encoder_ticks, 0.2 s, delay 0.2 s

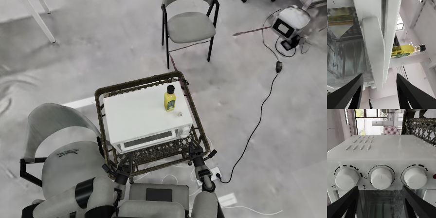R joints 46 41 2 -127 107 5 -21, 375 -169 180, 95 33 1, 1 1 -100, 55. L joints 15 82 -70 -137 119 -53 -62, 261 148 259, 96 -24 16, -18 -7 98, 43. Camera 61 -28 1296, 41 2 -91, 7 -100 0
2572,2518,2073,602,3262,2109,1811,55,2222,2978,1257,487,3400,1445,1344,43

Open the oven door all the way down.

2573,2530,2069,598,3268,2098,1807,56,2219,2976,1257,488,3401,1439,1341,44
